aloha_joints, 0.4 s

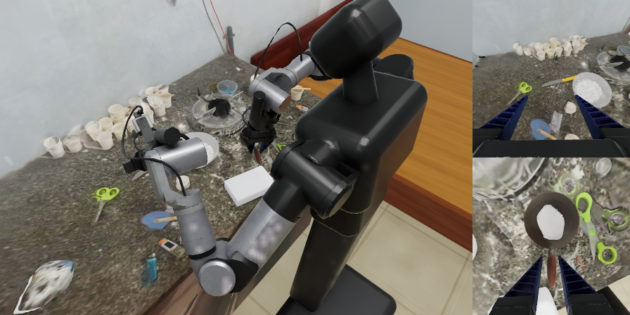R joints -81 -37 72 -111 -68 89 38, 323 -33 22, 20 -5 -98, -57 -82 -8, 35. L joints -14 47 30 -131 59 88 83, 438 325 210, 78 -20 -59, -25 -97 0, 103. Camera -182 639 904, 45 -50 -74, -74 -67 0
[-0.239, 0.820, 0.515, -2.288, 1.023, 1.537, 1.446, 1.00, -1.417, -0.643, 1.251, -1.937, -1.178, 1.557, 0.655, 0.34]

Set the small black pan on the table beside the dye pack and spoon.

[-0.239, 0.820, 0.515, -2.288, 1.023, 1.537, 1.446, 1.00, -1.417, -0.643, 1.251, -1.936, -1.178, 1.557, 0.655, 0.00]
